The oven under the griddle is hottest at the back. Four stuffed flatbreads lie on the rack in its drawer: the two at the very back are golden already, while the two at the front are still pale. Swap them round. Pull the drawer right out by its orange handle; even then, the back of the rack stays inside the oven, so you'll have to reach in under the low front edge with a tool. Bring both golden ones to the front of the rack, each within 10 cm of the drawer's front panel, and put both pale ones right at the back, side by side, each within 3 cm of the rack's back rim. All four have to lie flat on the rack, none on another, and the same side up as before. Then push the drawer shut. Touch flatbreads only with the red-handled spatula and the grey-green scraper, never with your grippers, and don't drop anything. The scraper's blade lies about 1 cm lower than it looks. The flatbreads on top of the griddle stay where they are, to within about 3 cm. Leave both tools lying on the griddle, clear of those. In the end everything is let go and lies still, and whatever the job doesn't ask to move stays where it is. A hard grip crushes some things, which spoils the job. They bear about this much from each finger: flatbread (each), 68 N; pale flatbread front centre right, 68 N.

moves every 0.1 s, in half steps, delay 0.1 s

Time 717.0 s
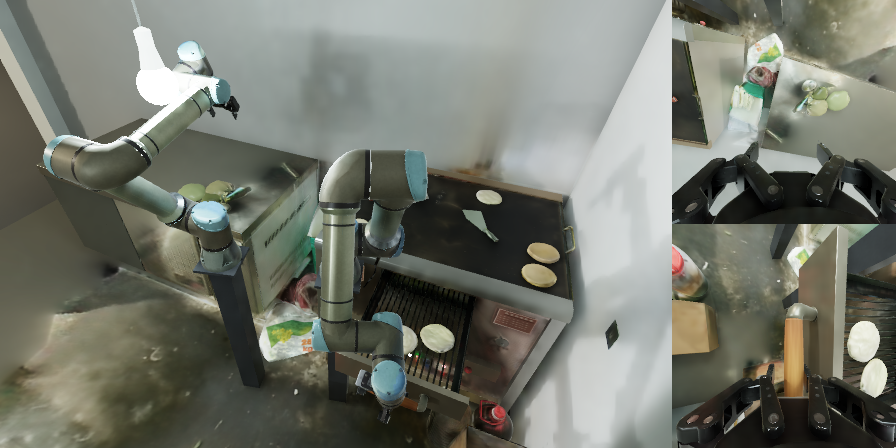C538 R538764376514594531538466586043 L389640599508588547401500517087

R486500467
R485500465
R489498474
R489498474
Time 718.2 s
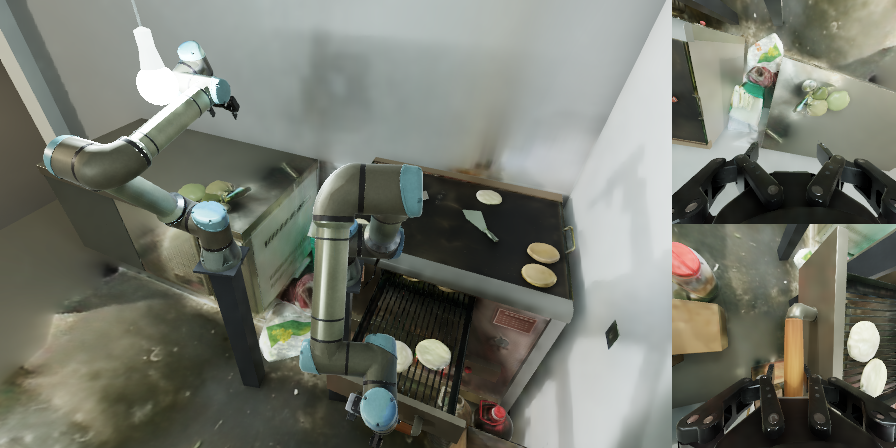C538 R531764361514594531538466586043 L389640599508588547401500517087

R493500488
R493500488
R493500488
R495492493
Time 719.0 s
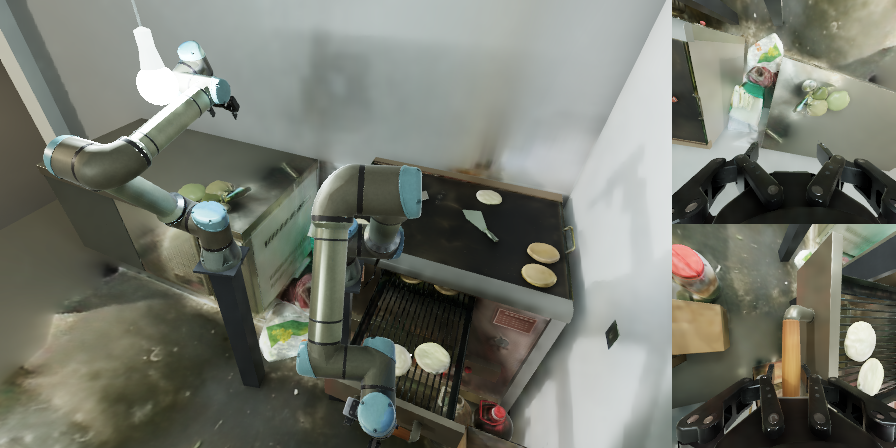C538 R529762358514594531538466586043 L389640599508588547401500517087

R496464489
R496464489
R496466489
R493464488
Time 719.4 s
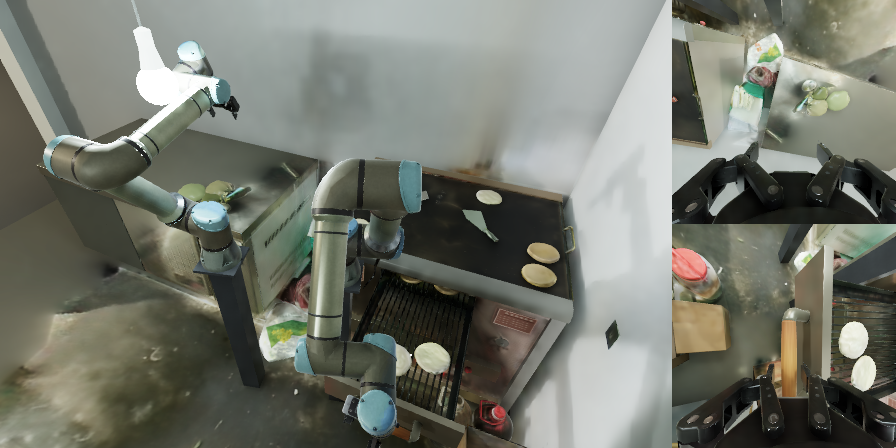C538 R529756356514594531538466586043 L389640599508588547401500517087

R494468489
R497480492
R499492496
R499496496
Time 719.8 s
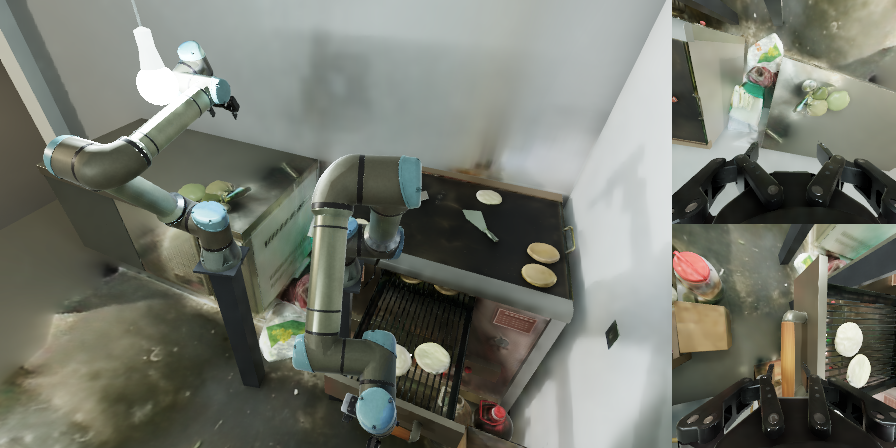C538 R528751355514594531538466586043 L389640599508588547401500517087

R499496496
R499496496
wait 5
R507500502500498500500
R524498506501492502500
R549496512497482503500
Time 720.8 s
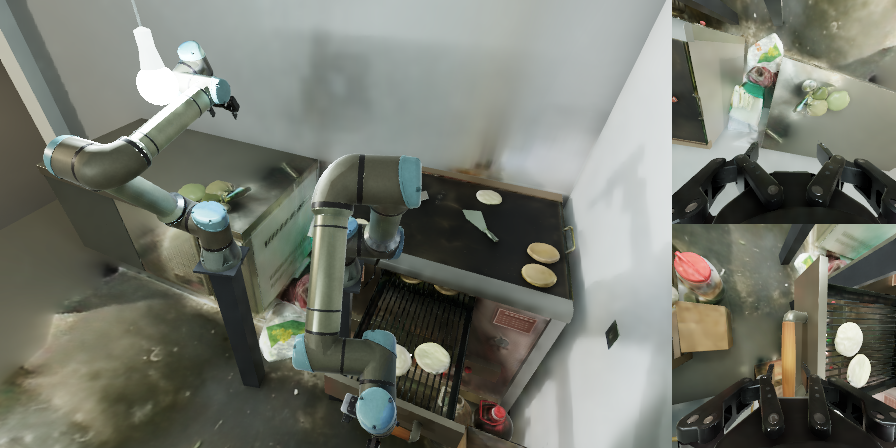C538 R529751355514594531538466586043 L389640599508588547401500517087

R578494521495472504500
R601494532493462505500
R622492543492456507500
R638490556490448508500
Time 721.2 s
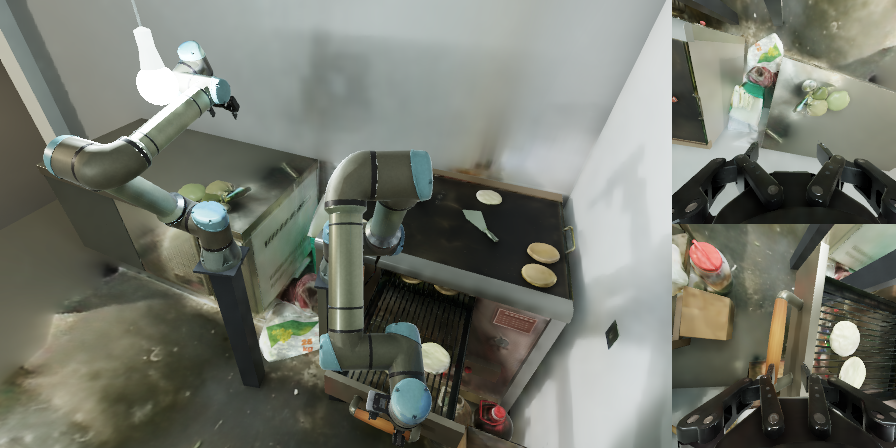C538 R543750359506595530522470593043 L389640599508588547401500517087

R652486573488442509500
R662484588486436509500
R668482605484432508500
R670480621484428508500
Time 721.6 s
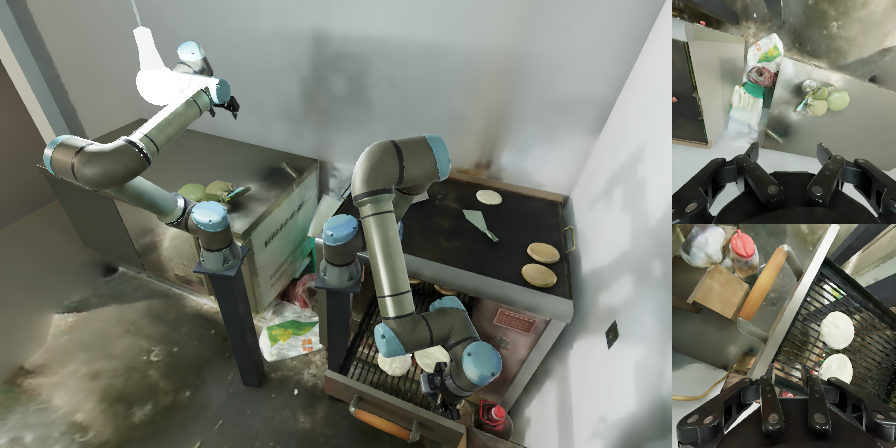C538 R571747372490597521488478597043 L389640599508588547401500517087

R666476642483426506500
R662474658483424506500
R651472675482422504500
R638472686480422503500
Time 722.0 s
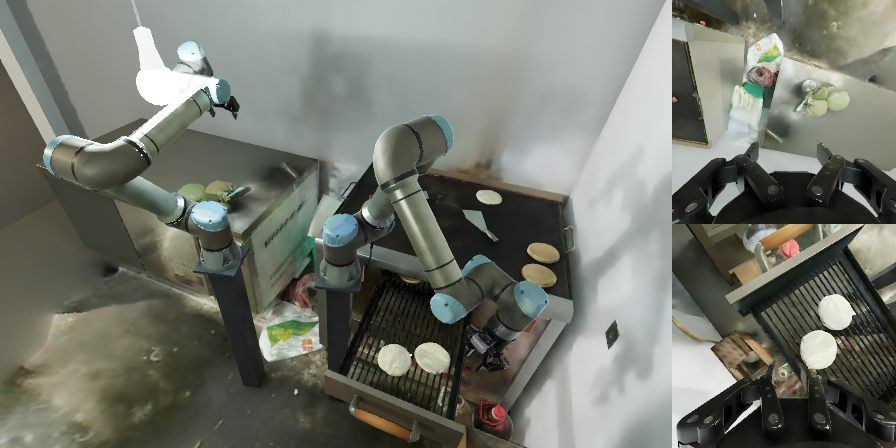C538 R601742398480598503445487582043 L389640599508588547401500517087

R621470699479422501500
R604468705481424501500
R587466709481426501500
R569466707480430499500
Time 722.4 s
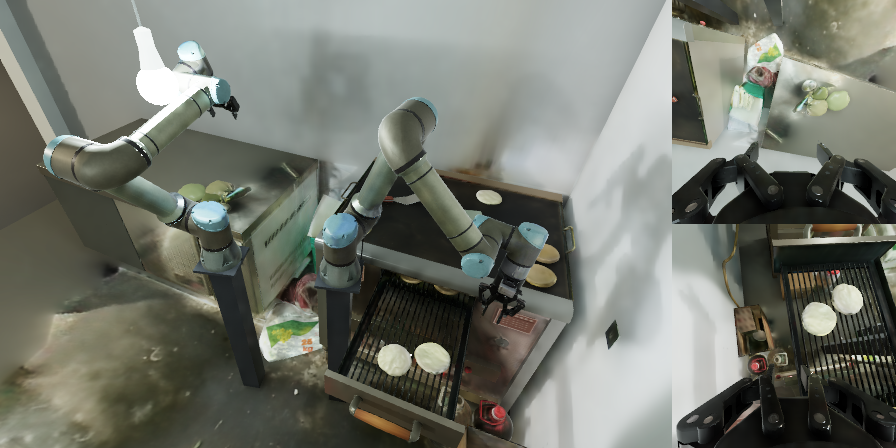C538 R623736434484597481412494547042 L389640599508588547401500517087

R550468703482432498500
R533468697484436497500
R517470683486442497500
R505472666485448495500
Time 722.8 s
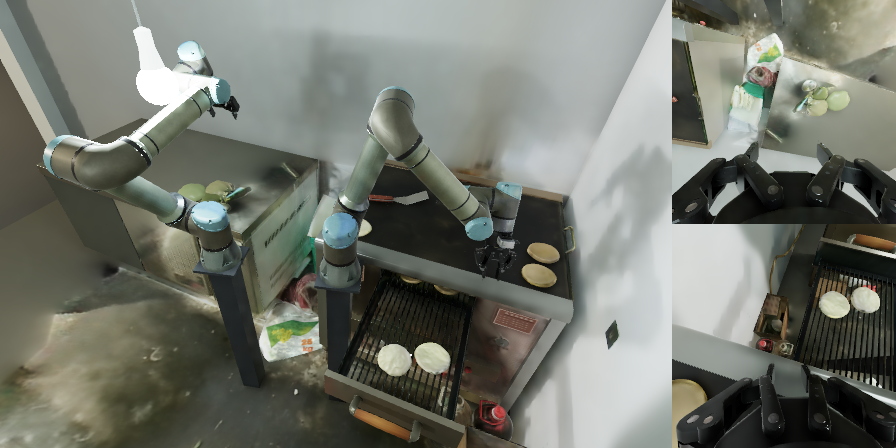C538 R632730470497594466400499507042 L389640599508588547401500517087

R498476646488454496500
R492480624490462495500
R490484601492470496500
R489488574495478498500
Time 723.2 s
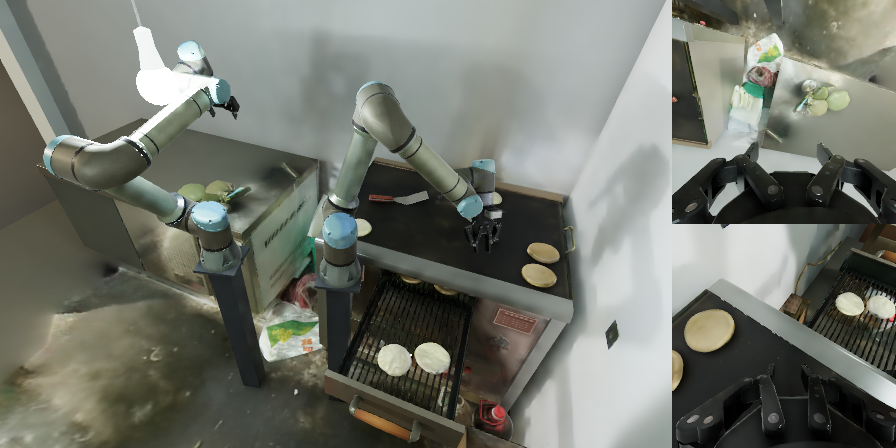C538 R632725496510591460402501479042 L389640599508588547401500517087

R491492546497486499500
R494498519499494498500
R498502505
hold
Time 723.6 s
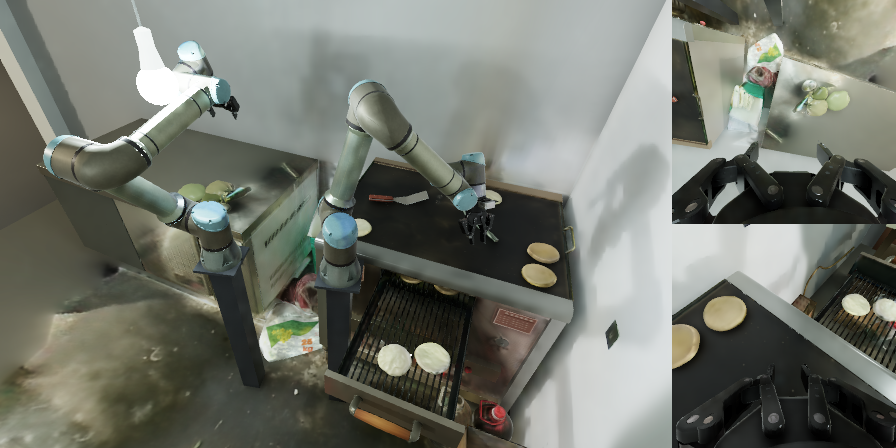C538 R631724504515590459404502471042 L389640599508588547401500517087

hold
hold
R498502511498496501500
R494506543496486499500
R487512588493472498500
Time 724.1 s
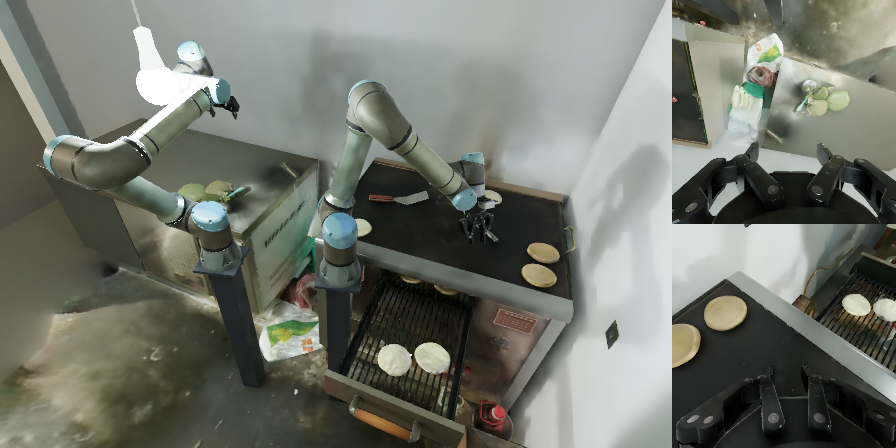C538 R631724505515590459405502470042 L389640599508588547401500517087

R475518630490458495500
R458520666487448492500
R436522693485438488500
R410522709484432486500
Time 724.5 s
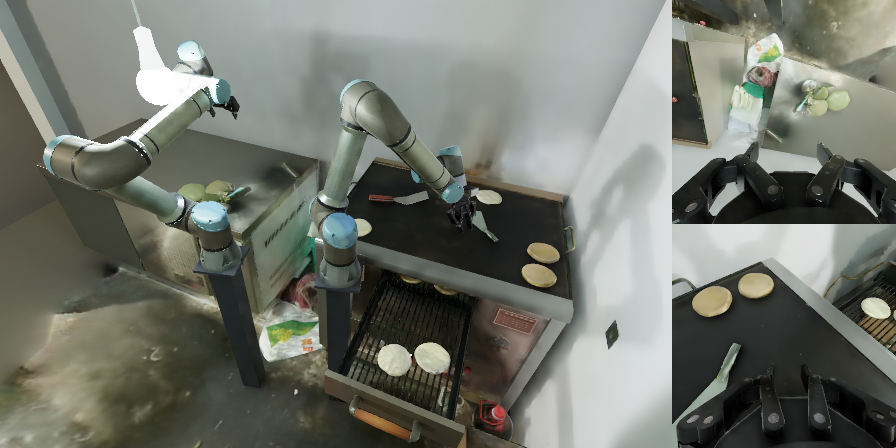C538 R627726525527587459414503449042 L389640599508588547401500517087

R384522712484428486500
R360518706486428484500
R340516692487428481500
R328512671489430481500
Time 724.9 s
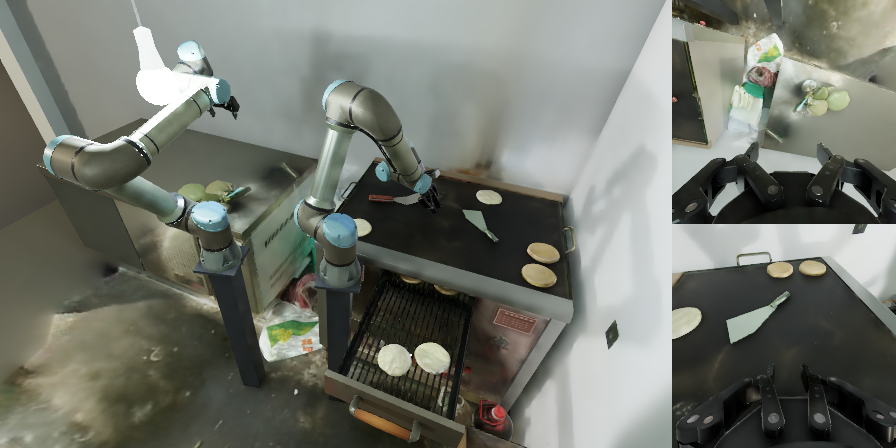C538 R604730568555578471450503414042 L389640599508588547401500517087

R327510644489436483500
R335506615492444484500
R354504585493454488500
R386504556496466489500
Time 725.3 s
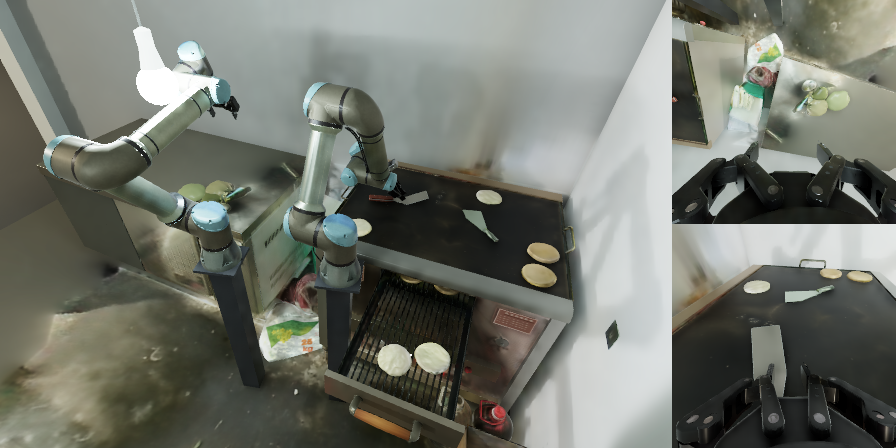C538 R574731594571570492487501401042 L389640599508588547401500517087

R431502532498480494500
R471502513499492496500
R492502503
hold
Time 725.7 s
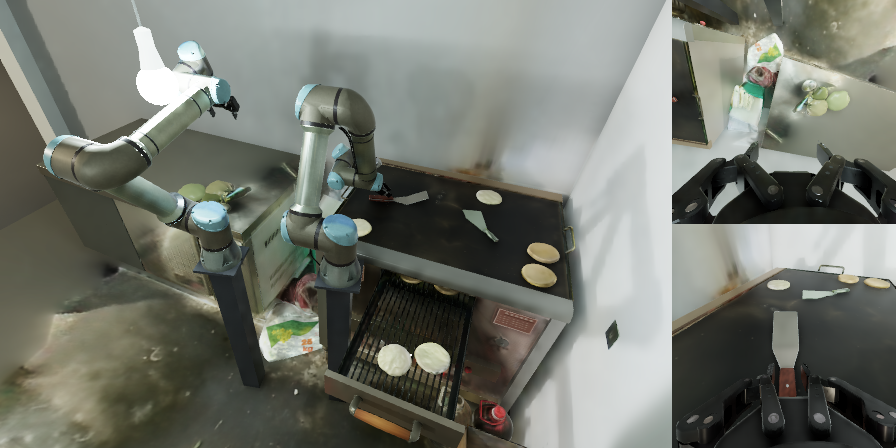C538 R562731600574567500499500400042 L389640599508588547401500517087

hold
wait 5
R504510501499500492500
R507522502500500483500
R507528502499502479500
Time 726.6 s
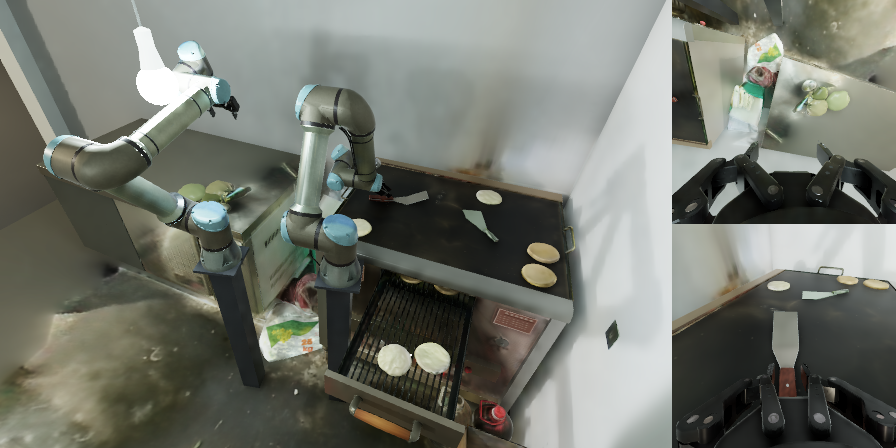C538 R562732600576565499499500400042 L389640599508588547401500517087

R507528502501502478500
R509528501501502478500
R508528499501500478500
R504520501500500487500
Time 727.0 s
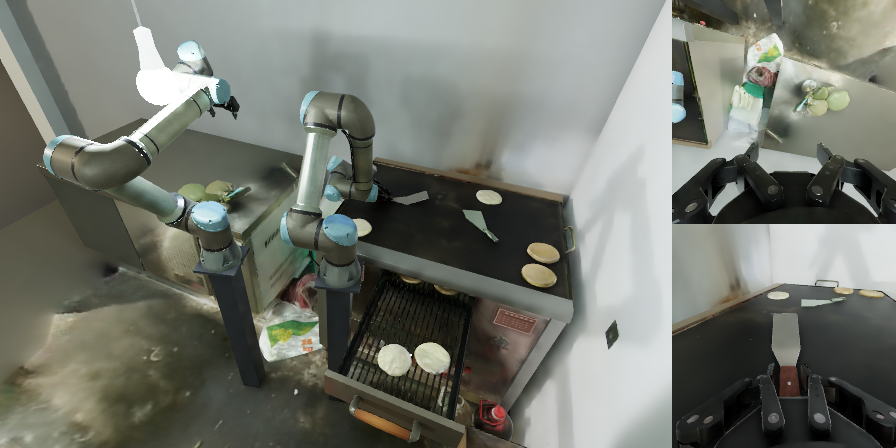C538 R563737600585553499498500400042 L389640599508588547401500517087

R500514500
R500506500
hold
R500502500498500501460
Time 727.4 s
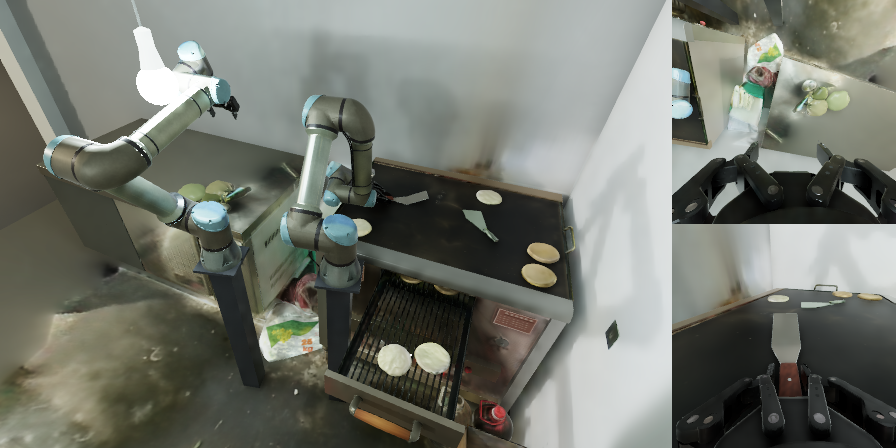C538 R564740600587550499498500400042 L389640599508588547401500517087

R500502500498500501460
R500502500498500501460
R497500499500500500473
R499500498500500500473
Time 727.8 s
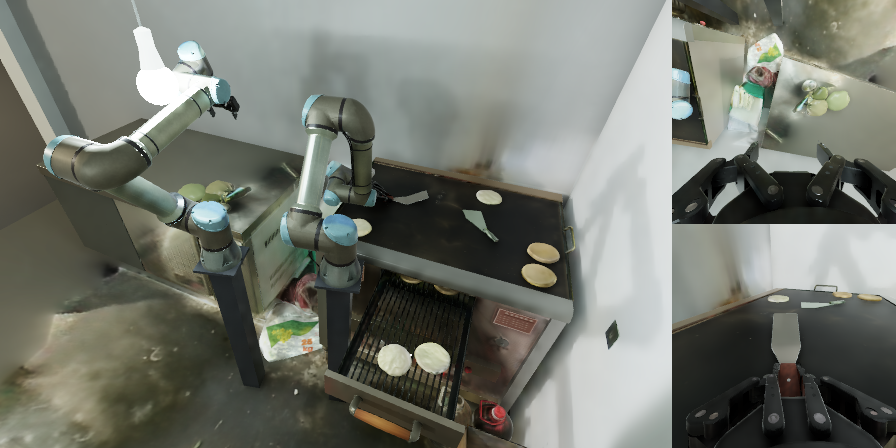C538 R564739600587550498498500400028 L389640599508588547401500517087

R499500498500500500473
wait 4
R500488500
R500476500
R500466500
R500464500
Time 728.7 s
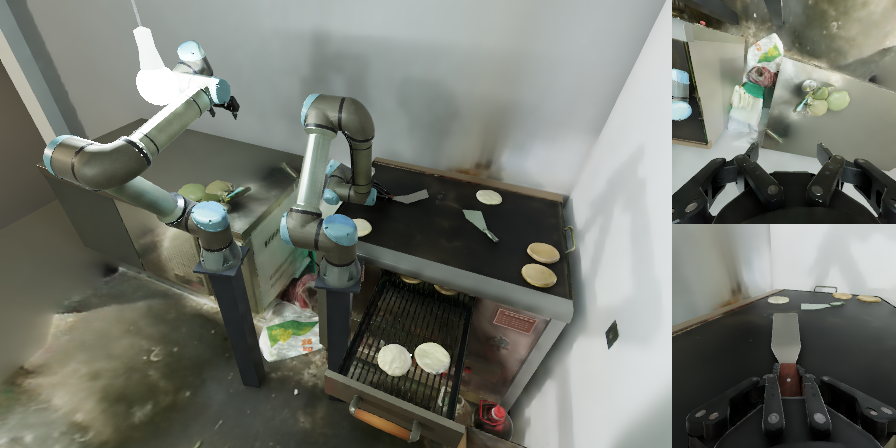C538 R564737600587550498498500400028 L389640599508588547401500517087

R500464500
R500464500
R500466500
R500472500
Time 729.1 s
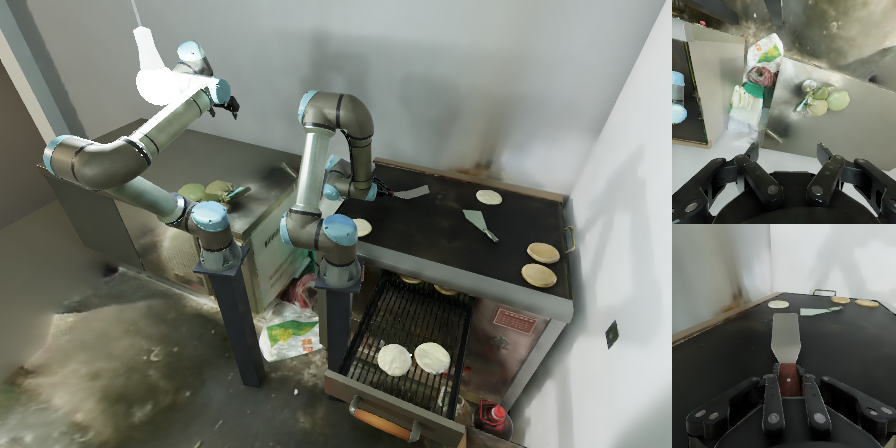C538 R564731600587550498498500400028 L389640599508588547401500517087

R500482500
R500492500
hold
hold
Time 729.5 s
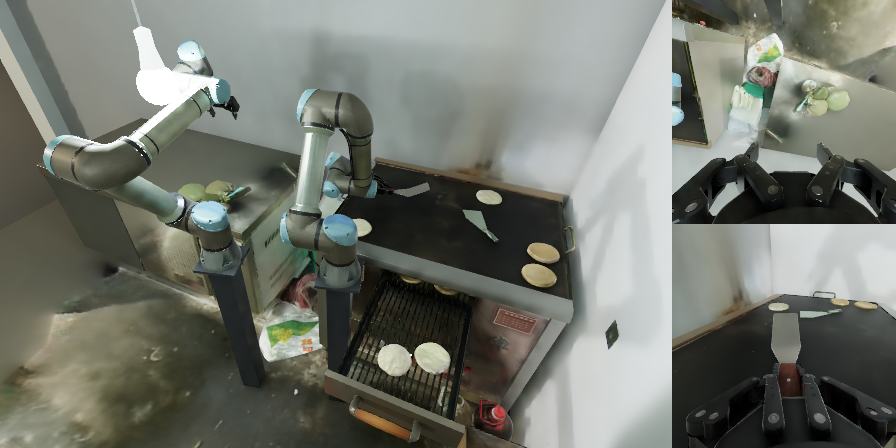C538 R564728600587550498498500400028 L389640599508588547401500517087

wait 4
R504500499499500503490
R515498495495500504490
R532494488490500508490
R548490480487500511490
R562486471483500517490
